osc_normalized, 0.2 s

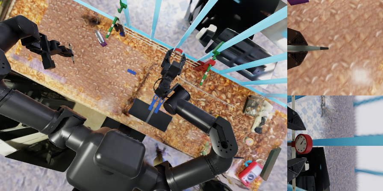R 581 -16 222, 90 8 -42, 8 -100 -1, 60. L 266 560 91, 13 -20 -97, -70 68 -23, 12. Camera 295 32 996, -1 -1 -100, 52 -86 0

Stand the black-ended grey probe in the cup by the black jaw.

[-0.007, -0.003, 0.003, 0.000, 0.000, 0.000, -0.17, 0.046, -0.025, 0.052, -0.065, -0.027, 0.060, 1.00]
